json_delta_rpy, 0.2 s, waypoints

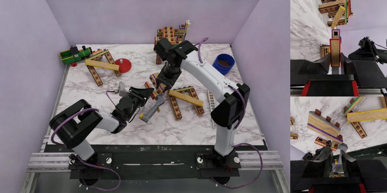R 309 -37 184, 17 8 -98, -53 -83 -16, 31. L 318 18 132, 88 -47 -10, 1 -20 98, 31. Camera -107 49 848, 48 -1 -88, -1 -100 0

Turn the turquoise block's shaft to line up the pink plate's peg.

{"right": {"position": {"x": -1.8, "y": -2.4, "z": -2.1}, "rotation": {"roll": -0.4, "pitch": 0.7, "yaw": -0.1}}, "left": {"position": {"x": 0.0, "y": 0.0, "z": -0.1}, "rotation": {"roll": 0.1, "pitch": -0.1, "yaw": 0.0}, "grip": 0.00}}
